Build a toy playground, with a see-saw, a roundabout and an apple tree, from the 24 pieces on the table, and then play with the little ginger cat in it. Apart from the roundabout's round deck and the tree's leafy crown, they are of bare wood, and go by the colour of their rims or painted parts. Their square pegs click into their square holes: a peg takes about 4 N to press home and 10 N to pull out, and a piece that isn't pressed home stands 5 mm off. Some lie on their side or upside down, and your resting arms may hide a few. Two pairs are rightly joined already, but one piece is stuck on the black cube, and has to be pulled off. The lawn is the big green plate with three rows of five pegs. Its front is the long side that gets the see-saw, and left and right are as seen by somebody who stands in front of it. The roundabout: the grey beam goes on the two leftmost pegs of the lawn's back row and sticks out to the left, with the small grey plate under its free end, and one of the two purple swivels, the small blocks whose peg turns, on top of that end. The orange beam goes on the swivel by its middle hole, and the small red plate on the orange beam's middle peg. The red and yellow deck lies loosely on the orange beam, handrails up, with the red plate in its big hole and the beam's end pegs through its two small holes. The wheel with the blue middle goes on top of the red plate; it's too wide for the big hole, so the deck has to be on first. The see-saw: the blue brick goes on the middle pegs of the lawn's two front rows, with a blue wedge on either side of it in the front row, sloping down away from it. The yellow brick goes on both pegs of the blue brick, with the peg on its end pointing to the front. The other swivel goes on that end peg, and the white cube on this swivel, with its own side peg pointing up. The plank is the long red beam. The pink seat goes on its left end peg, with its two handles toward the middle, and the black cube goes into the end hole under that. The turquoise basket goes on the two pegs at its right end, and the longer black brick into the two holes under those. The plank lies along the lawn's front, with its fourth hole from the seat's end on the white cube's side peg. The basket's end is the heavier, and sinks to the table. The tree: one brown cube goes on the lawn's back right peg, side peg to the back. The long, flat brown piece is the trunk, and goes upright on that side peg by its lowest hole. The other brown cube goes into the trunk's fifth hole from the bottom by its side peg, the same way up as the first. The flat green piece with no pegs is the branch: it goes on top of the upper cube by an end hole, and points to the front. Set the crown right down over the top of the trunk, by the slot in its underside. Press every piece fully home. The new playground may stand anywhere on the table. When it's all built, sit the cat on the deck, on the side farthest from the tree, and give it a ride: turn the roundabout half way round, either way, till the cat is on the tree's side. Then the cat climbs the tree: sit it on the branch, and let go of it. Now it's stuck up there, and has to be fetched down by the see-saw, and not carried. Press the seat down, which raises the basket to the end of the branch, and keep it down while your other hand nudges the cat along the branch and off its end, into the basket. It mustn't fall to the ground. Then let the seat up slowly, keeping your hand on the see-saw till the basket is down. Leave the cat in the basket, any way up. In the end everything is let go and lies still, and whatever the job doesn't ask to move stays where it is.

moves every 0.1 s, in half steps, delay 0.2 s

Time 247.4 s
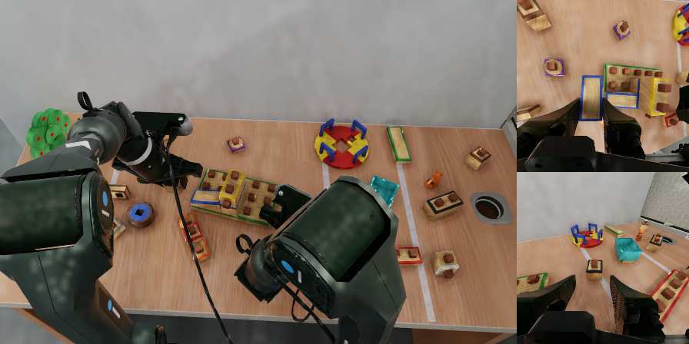C555 R533666348546549574585499448053 L463662361523595521594484471031

L482536493503534524490
L484534495503528520490
L490532497503518514490
L494528498502512508490
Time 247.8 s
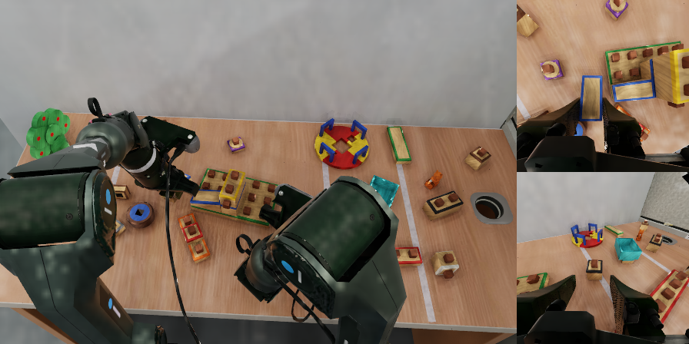C555 R533666348546549574585499448053 L461667360515597520588496453031

L496526500502506506490
L496524500
L496524498
L496524498
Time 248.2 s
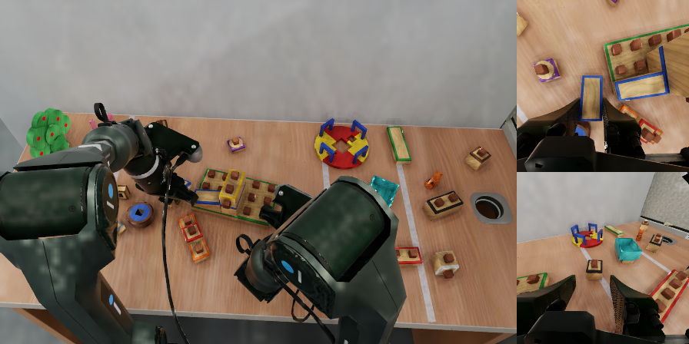C555 R533666348546549574585499448053 L461671360513597520586499449031

L498518498
L498510500
L498506500
L500506498
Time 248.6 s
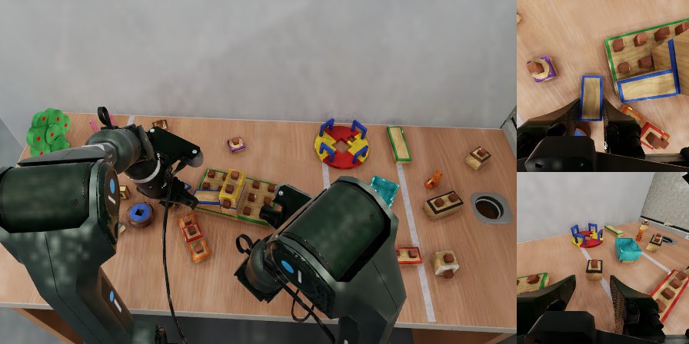C555 R533666348546549574585499448053 L460673359513597520586499448031

L500506498
L498506498
L498506498
L500506498
L500506498
L500504498
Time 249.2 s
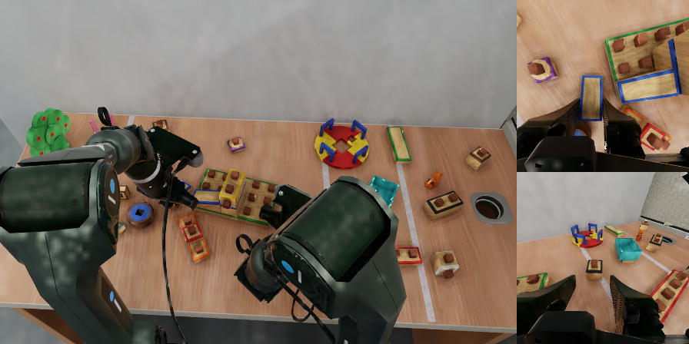C555 R533666348546549574585499448053 L460673360512597520585500448031

L500504498
L500504498
L500504498
L500504498
L500504498498500500524
L500504498498500500524
L500504498498500500520
hold
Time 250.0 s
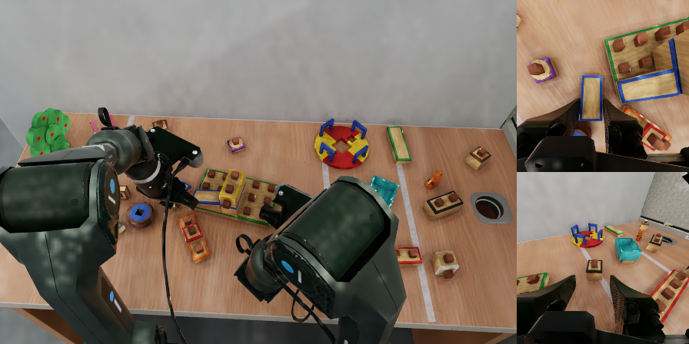C555 R533666348546549574585499448053 L460674359512597520585500448051

L500496502
L500496502
L500496502
L500496502
hold
L496476498
L492454492
L489442491
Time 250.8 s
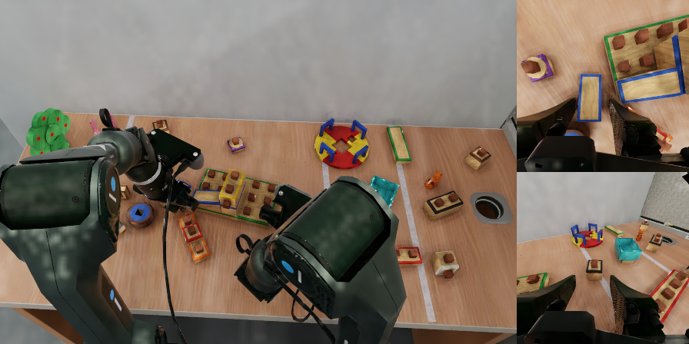C555 R533666348546549574585499448053 L460674359512597520585500448053

L489440487
L493458490496498502492
L498474496494498504492
L500484504486498507495
